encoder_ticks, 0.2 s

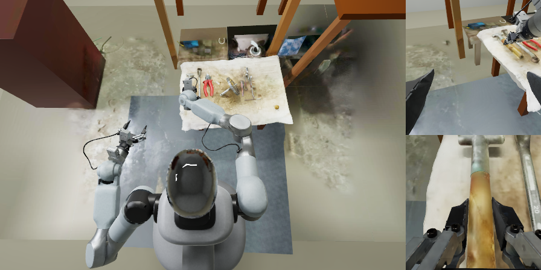R joints 15 90 -64 48 112 -16 49, 766 70 24, 71 3 -70, 4 -100 0, 24. L joints 103 -55 -71 -134 -47 27 17, 418 327 216, 92 -27 -28, -28 -96 -2, 92. Camera -17 -34 1269, 33 1 -94, 1 -100 -1
2222,3077,1317,2592,3327,1863,2601,24,3218,1421,1237,522,1509,2353,2246,92

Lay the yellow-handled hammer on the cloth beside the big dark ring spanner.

2216,3082,1313,2585,3323,1866,2595,0,3218,1421,1237,522,1509,2353,2246,92
